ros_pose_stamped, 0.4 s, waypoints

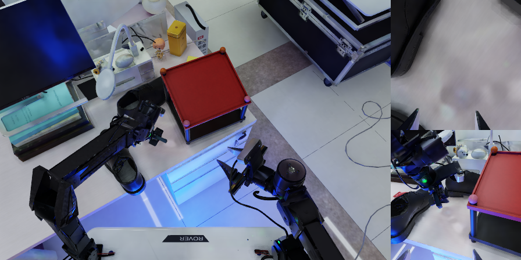R 246 -118 240, 59 77 -22, 78 -62 -10, 48. L 404 146 86, 48 9 -87, -37 -88 -29, 46. Camera -13 -40 908, 46 1 -89, 0 -100 -1
right_pose: {position: {x: 0.2458, y: -0.1184, z: 0.2397}, orientation: {x: -0.716, y: -0.308, z: -0.547, w: 0.306}}
right_gripper: {position: 0.0476}
left_pose: {position: {x: 0.4037, y: 0.1456, z: 0.0864}, orientation: {x: -0.943, y: 0.219, z: -0.230, w: 0.100}}
left_gripper: {position: 0.0463}

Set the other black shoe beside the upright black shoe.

right_pose: {position: {x: 0.2460, y: -0.1185, z: 0.2397}, orientation: {x: -0.715, y: -0.308, z: -0.548, w: 0.306}}
right_gripper: {position: 0.0464}
left_pose: {position: {x: 0.5026, y: 0.1914, z: 0.0838}, orientation: {x: -0.875, y: 0.390, z: -0.250, w: 0.141}}
left_gripper: {position: 0.0472}
